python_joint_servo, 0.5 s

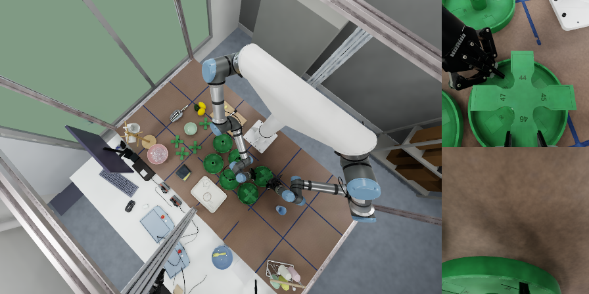R joints 24 -16 30 -44 141 118, 325 212 20, -49 36 -79, -58 -81 -1, 0. L joints -36 -88 -113 -126 -128 34, 312 334 117, -12 -30 -95, -96 27 3, 32. Camera 554 -51 1503, -13 -12 -98, -67 74 0
right.servo_j([0.422, -0.274, 0.515, -0.765, 2.458, 2.063])
right.gripper.move(0.000)
left.servo_j([-0.636, -1.529, -1.976, -2.196, -2.231, 0.590])
left.gripper.move(0.032)

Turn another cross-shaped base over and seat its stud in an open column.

right.servo_j([0.443, -0.332, 0.674, -0.886, 2.476, 2.045])
left.servo_j([-0.713, -1.573, -1.988, -2.329, -2.315, 0.247])
left.gripper.move(0.088)
